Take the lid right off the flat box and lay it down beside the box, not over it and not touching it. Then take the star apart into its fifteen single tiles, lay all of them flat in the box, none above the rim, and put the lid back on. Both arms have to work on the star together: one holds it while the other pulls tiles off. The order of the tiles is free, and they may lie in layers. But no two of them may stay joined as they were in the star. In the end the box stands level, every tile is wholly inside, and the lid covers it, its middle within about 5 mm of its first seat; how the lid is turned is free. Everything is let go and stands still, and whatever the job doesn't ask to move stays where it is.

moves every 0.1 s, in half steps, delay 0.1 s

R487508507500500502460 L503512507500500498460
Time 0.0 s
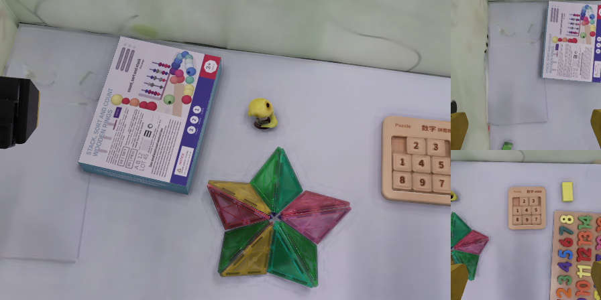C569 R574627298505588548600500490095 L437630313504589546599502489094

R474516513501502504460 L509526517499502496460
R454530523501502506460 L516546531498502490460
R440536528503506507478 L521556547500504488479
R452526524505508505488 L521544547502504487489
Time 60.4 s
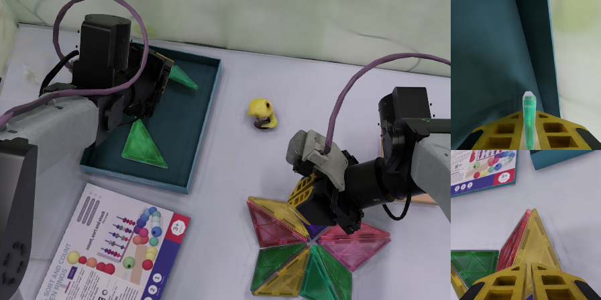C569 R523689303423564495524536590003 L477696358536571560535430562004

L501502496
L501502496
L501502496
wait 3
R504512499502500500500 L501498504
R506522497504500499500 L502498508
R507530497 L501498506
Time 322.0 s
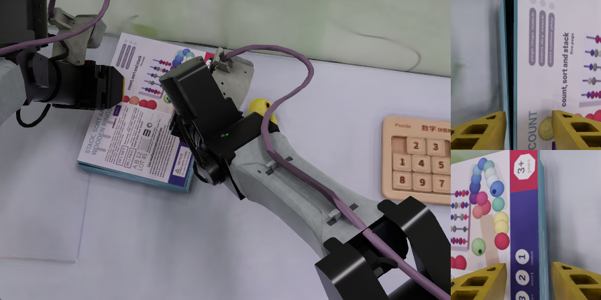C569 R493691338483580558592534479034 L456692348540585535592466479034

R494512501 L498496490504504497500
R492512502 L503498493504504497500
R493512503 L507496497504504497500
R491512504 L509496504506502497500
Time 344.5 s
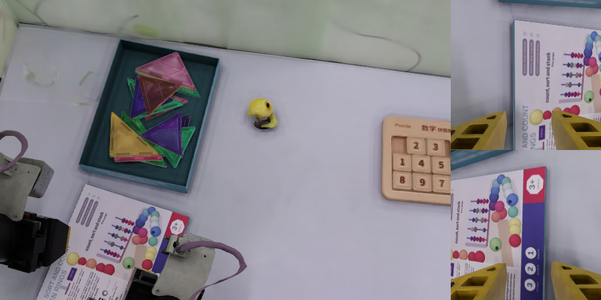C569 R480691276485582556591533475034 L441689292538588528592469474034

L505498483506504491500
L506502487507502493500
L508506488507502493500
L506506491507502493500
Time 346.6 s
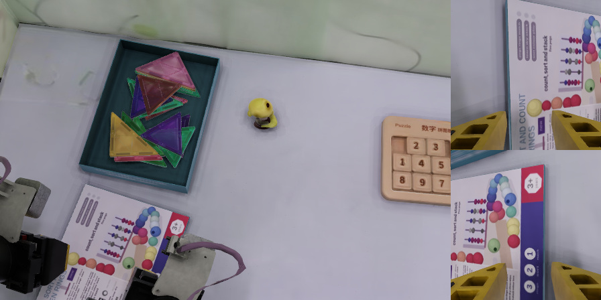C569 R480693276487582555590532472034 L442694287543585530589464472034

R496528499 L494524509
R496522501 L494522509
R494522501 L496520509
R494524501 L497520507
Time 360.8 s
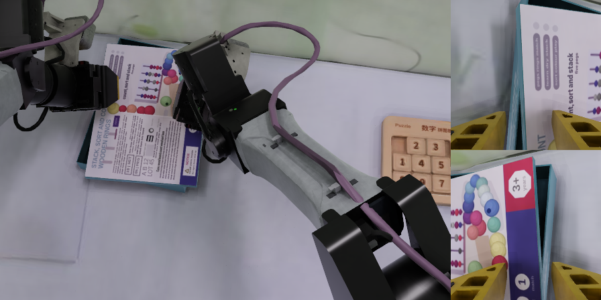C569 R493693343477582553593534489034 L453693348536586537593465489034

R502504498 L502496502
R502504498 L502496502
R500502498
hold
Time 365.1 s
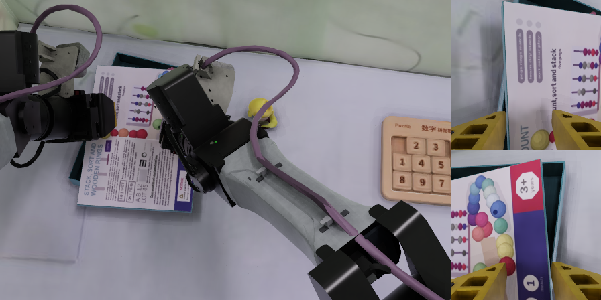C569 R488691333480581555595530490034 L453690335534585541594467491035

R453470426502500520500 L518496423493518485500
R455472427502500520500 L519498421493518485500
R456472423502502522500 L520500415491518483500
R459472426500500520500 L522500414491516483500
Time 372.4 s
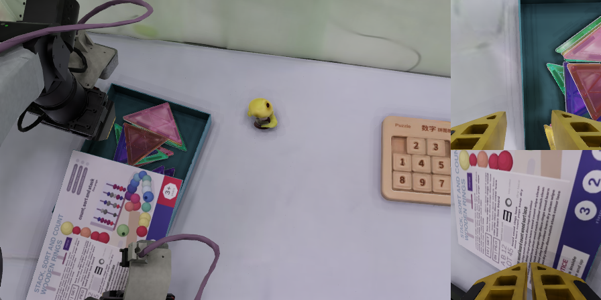C569 R465694271455580540587549502002 L450690332507599509595497468034

R492514500 L503516507501498506500
R492512500 L503510507
R494504499 L503508506
R494500501 L503508504
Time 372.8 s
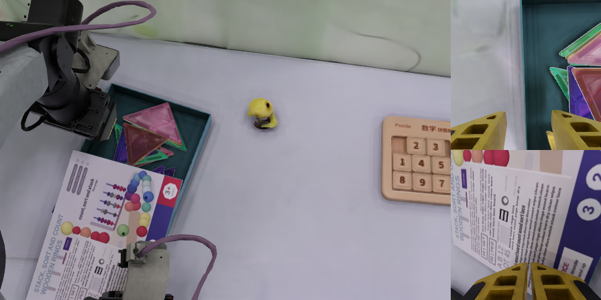C569 R464696271455580539588548502002 L450691333506599509595498467034

R496498501 L503508504
L503508504
L504508501
L502506500
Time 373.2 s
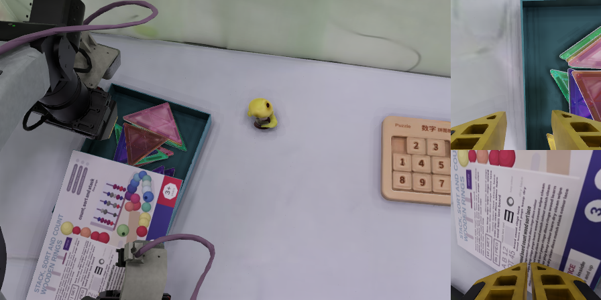C569 R463696271454579539587549503002 L451692334505599510595498468034

L500504500
L500504498
L499504496
L499502496
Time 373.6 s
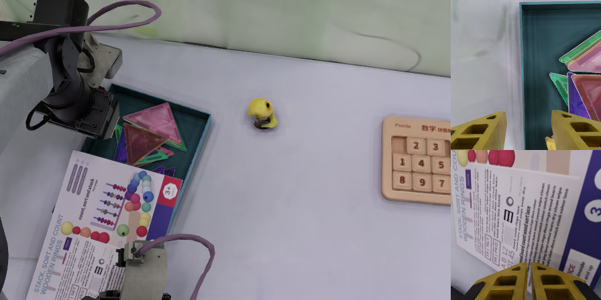C569 R464696271454580539587549503002 L451692334504599510595499469034

L499502496
L499502496
L499502496
L499502496
L499502496
L499502496
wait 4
R502504500 L498508500498502500490
R502508500 L498516502498500500490
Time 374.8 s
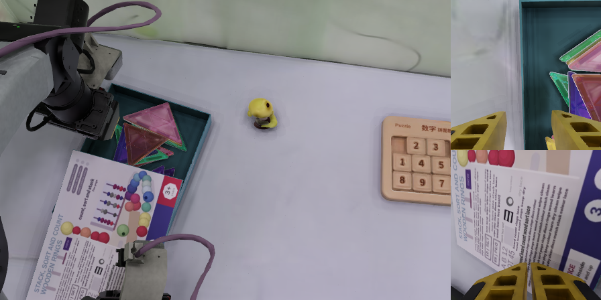C569 R464696271454580539587549503002 L451693334504599510595499469032

R502508500 L498518502500500500494
R502508500 L498518502
R502506500 L499516504
R500506500 L500516508
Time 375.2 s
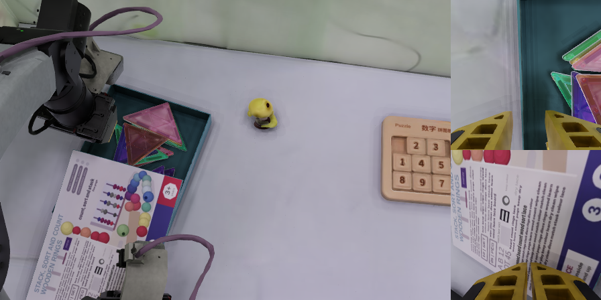C569 R464697271455580539588548503002 L451695333504600508595499469024

R500506500 L500516508
R500508500 L500518508
R500506500 L500512508502502502492
R500506500 L502508508502502502492
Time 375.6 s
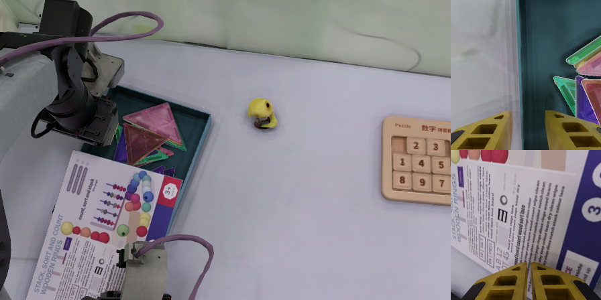C569 R464698271455580539588548502002 L451698333504600508595499469021

R502506500 L501504506502502502480
R502506500 L499502506502500500483
R504506499 L499502504502500500490
R504506497 L499502504502500500491
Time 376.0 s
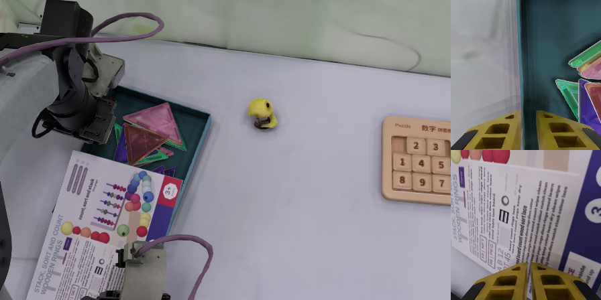C569 R463698271454580539587549503002 L450698333504600509595499468010

R504506497 L501502504502500500491
R504504499 L501502504
L499502504
L499502504
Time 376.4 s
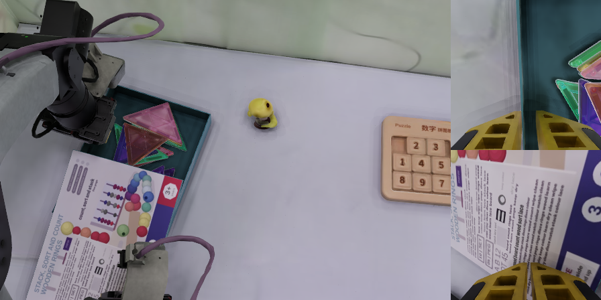C569 R464698271454580539587549503002 L450698333504600509595499468010

L499502504
L501502504
L501502504
L501502504
L499502504
R500502500 L499502504
R500504500 L501500504
R500504500 L501500504
L501500504
L501500504
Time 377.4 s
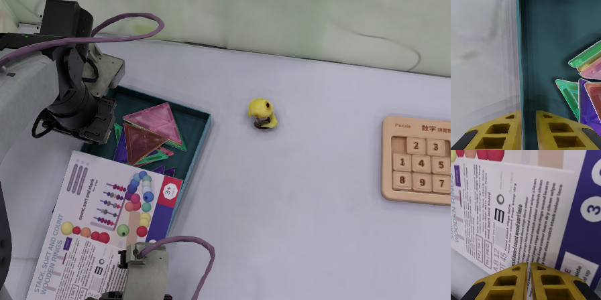C569 R464699271454580539587549503002 L450698333504600509595499468010

L501500504
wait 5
R500504500 L501500504
hold
hold
L501500504
R500512500
R500514500
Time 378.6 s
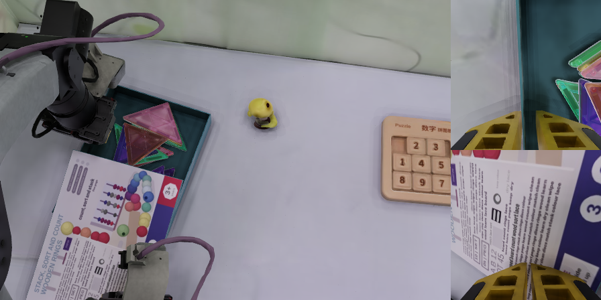C569 R464700271454580539587549503002 L450698333504600509595499468010

R502516500
R504518499
R508518498
R509518496 L499500504
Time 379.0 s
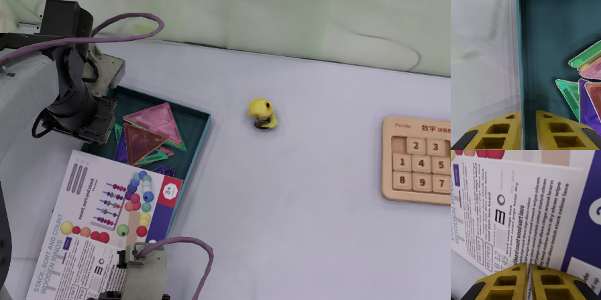C569 R462700271452578540586551503002 L450698333504600509595499468010

R511518496497500494500
R513518495497500493500
R513518495497500493500 L501500504
R513518495497500493500
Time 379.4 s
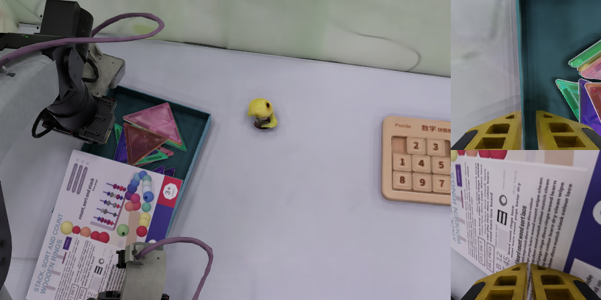C569 R462700271451578540585552503002 L450698333504600509595499468010

R513518495497500493500
R513518495497500493500
R513516495497500493500
R513516495497500493500
R513514495497500493500
R513514495497500493500
R513514495497500493500
R513512495497500493500
R513512495497500493500 L503490518506500499491
R513510495497500493500 L506480531512500498491
R513510495497500493500 L510478541514498497491
R513510495497500493500 L512478551514498497491
R513508495497500493500 L514478562514494497491
R513508495497500493500 L518476570516492497491
R511508496497500494500 L521476575515490495491
R509506496 L523476577513488495491
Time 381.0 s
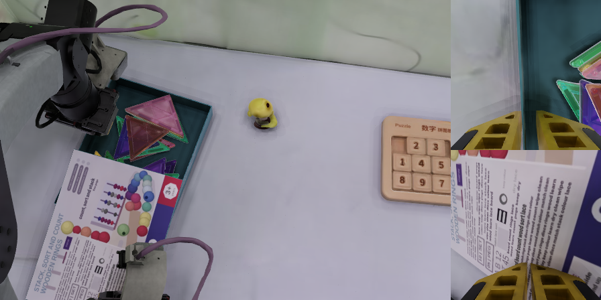C569 R462700271452578540586551503002 L451698338503600509595500468010

R507504497 L524476583513486495491
R507504497 L526476582513486495491
R504502497 L525474577513484493491
R500500498 L525474577515484493491
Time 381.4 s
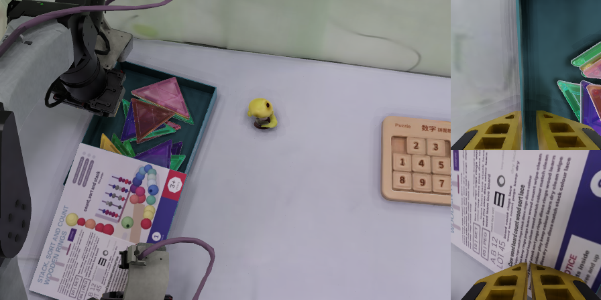C569 R464701271454579539587549502002 L453698345502600509595501470011

R496500499 L522474571515484493491
R496498499 L521474565515486493491
R496498499 L517482546511490494491
R496498499 L516488531507492495491
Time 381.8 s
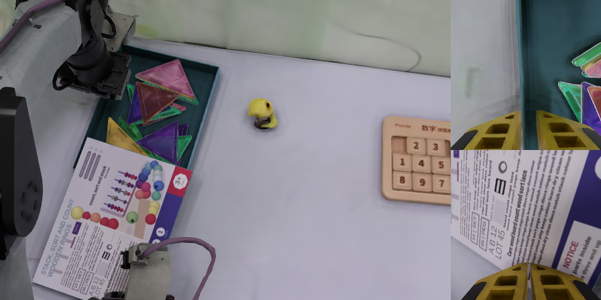C569 R464701271454580539587549502002 L454698351502599510597501475010

R496498499 L515490524505492495491
R496500499 L512494518501494496491
L511496512499494496491
L507500505497494496491
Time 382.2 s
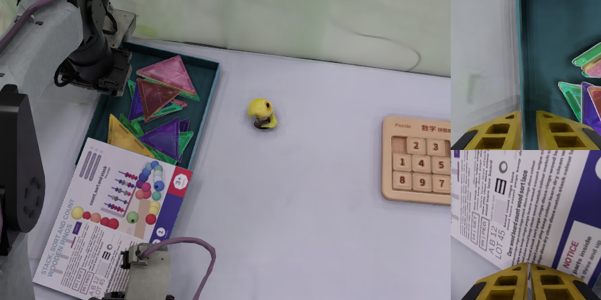C569 R464701271454580539587549502002 L454698352502599510597501475010

R496498499 L506502501497494496491
L506502501497494496491
L506502501497494496491
L506500501497494496491
L506502501497494496491
R498496500 L506500501497494496491
R498496500 L506500501
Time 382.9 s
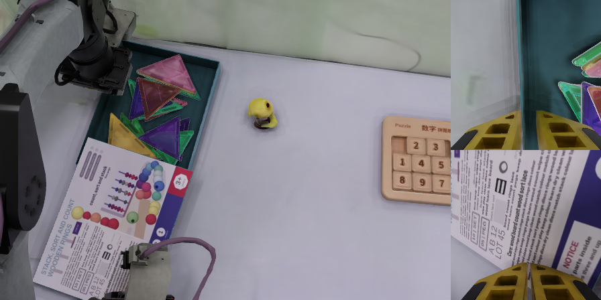C569 R464701271454580539587549502002 L455698353502600510597501476010

R498496498 L504500501
R498496498 L504500499
R498494500 L504500499
R498494500
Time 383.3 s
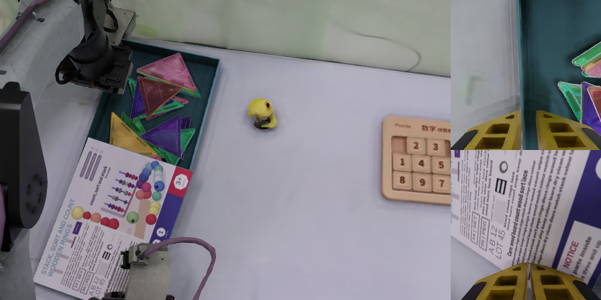C569 R464701271454580539587549502002 L455698353502600509597500478010

R498494500
R498484500 L502498498500500498515
R498472500 L497496496500500498515
R498454500 L497492494500500500514
R494434501 L489486496503504504500
R498422509507506503540 L487472494503506506500
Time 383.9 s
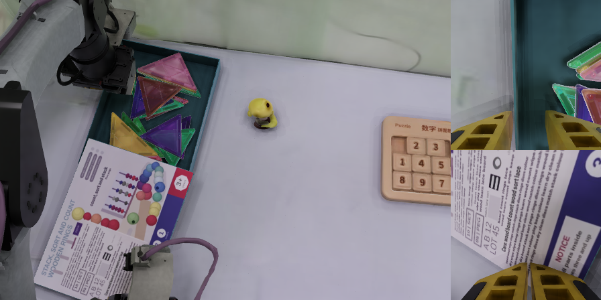C569 R466701270457582537589546502002 L456699353505600508598497481025

R495410517511512506540 L485458495503508506500
R519414535515520503531 L486440491503510506509
R544424546518528497511 L484424489503510507509
R535438546516526499505 L486426492505510507500
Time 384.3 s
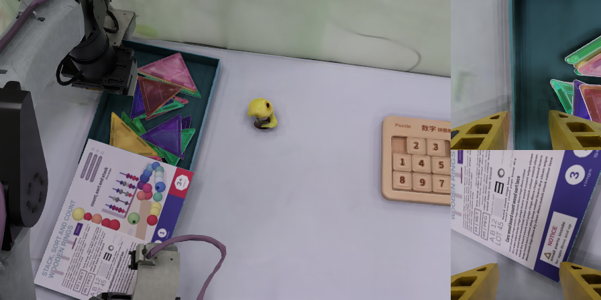C569 R470695269461584538591542499049 L456698352505600506598496482032

R533442565520530498500 L483430485509510504514
R531446584522532496500 L481432477511510502514
R525442589522532498500 L481436475510510500507
R511442600524532497500 L475444454513512495500
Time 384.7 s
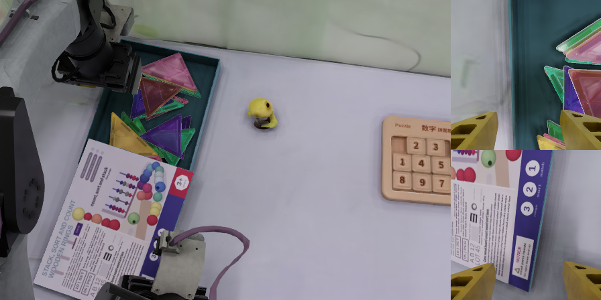C569 R479691277474586545593535487051 L456692350507600507598495482047

R499452600524530495500 L467452435517512491500
R491466587522526496500 L463460415518514486500
R489476569520522496500 L467458423525516483500
R490480553518518499500 L474462440529518484500
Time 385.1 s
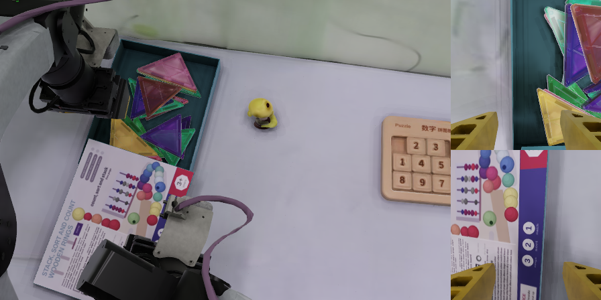C569 R480690287484585551593530478051 L452691335515599508598486483047

R486472543517514503500 L476468439529520484500
R485466538517510505500 L478472437531520484500
R486464533516508507500 L477476433529520482500
R484464532516508507500 L476476431529520482500
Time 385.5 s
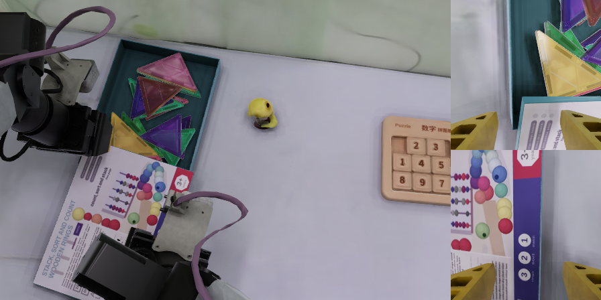C569 R481691288487585552593528476051 L449690324525596514596478481047

R484464532516508507500 L480478439529520484500
R484464532516508507500 L483482442528520486500
R487470527514506508500 L491482463523520493500
R493482518509504504500 L492484471524520495500
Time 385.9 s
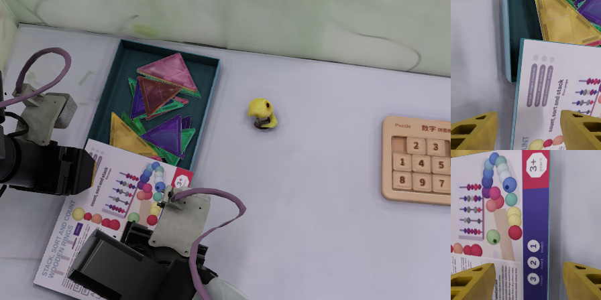C569 R479689290487583555592531475051 L446689313536591521593468479047

R496490509507502503500 L493488473522518498500
R493494505 L490492467520516498500
R492494502 L490490471518516500500
R494496499 L491488477518516500500
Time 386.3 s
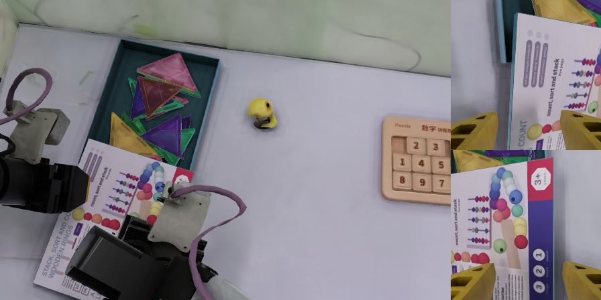C569 R479687292487580558591532475051 L445689308541588524590464476047

R496498499 L493488485517516503500
L493492485515514503500
L495496483515514503500
L492500479515512503500
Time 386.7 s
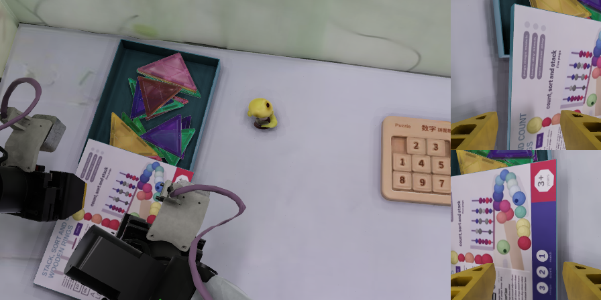C569 R479687293487580558591533475051 L445689307544586525589463474047

L492500479515514503500
L493496487515514505500
L495492493515514505500
L495490497516512507500
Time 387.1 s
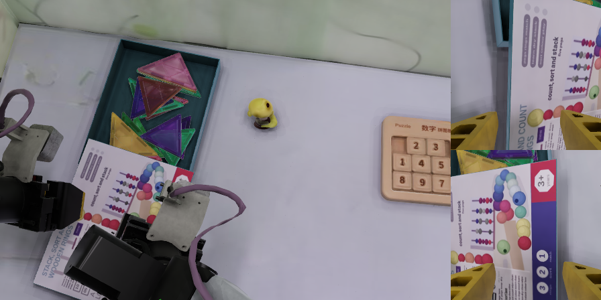C569 R479687293487580558591533475051 L445691304546585525588461473047

L495490497514512508500
L495492495514512508500
L495492495514510508500
L495492495511510506500
